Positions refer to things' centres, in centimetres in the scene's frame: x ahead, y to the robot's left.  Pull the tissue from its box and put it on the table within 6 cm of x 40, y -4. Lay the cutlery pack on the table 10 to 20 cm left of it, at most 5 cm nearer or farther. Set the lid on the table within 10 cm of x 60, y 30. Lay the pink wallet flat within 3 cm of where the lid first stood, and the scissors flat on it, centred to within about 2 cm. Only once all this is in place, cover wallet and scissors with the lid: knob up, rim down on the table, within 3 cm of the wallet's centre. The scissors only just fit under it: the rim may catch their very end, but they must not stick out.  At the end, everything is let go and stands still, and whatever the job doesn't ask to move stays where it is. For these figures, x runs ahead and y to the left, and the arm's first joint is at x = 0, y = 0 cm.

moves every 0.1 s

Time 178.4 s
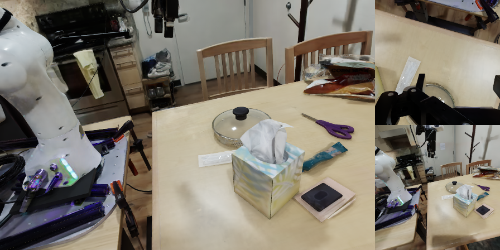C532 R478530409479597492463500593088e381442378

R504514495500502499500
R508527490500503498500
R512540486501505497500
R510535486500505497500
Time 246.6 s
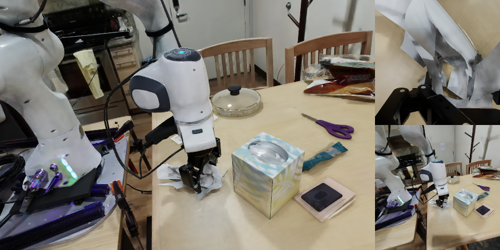C532 R493616358502600500562499578071e442454376

R495507501500500502483
R495509501500500503486
R495509501500500503486
R495509501500500503486
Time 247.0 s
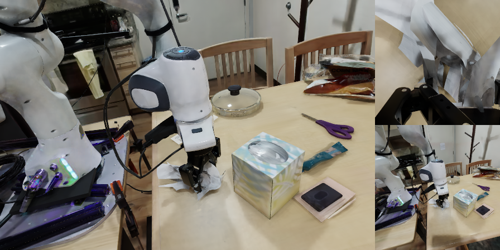C532 R493616358502600500562499578069e441454376

R495509501
R495509501
R495509501
R495509501
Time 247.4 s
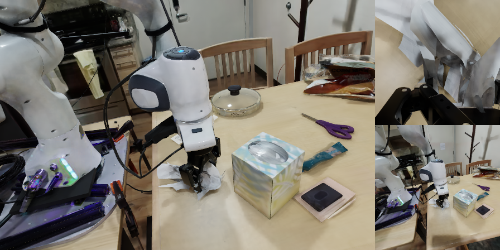C532 R493616358502600500562499578069e441454376

R495509501
R495509501
R495509501
R495509500
R495509500
R495509500
R495509500
R495509500
R495509500
R495509500
R495509500
R495509500
R495509500
R495501502
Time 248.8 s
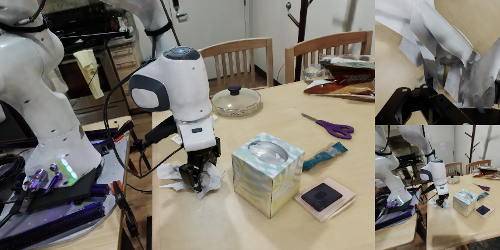C532 R493616358502600500562499578068e441454376

R495492503
R496489507
R498486510
R500488517500501502488
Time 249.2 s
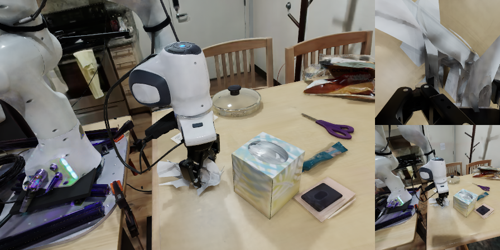C532 R493614361501600500561500579067e439452378

R501491523500501501489
R503494531500501501489
R504497536
R503498526
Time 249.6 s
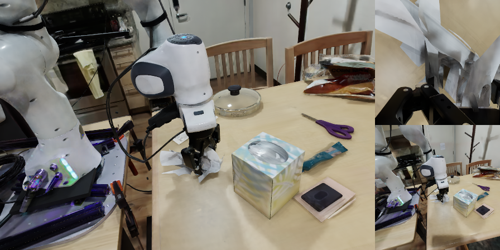C532 R494612371501600500561499579066e437451382

R503499525
R504500522
R505500522
R504500516
